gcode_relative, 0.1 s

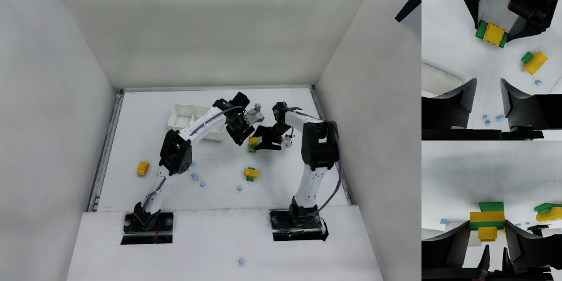R 357 -184 43, -1 36 -93, -100 2 2, 63. L 345 -89 105, 6 -47 -88, -92 -37 13, 47. Camera -172 40 961, 51 0 -86, -2 -100 -1

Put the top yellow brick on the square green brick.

T1 G91 G1 X0.0 Y0.0 Z0.0 A0.0 B0.0 C0.0 S22.3
T2 G91 G1 X1.2 Y-4.2 Z-2.6 A-0.8 B-0.6 C-1.6 S47.8
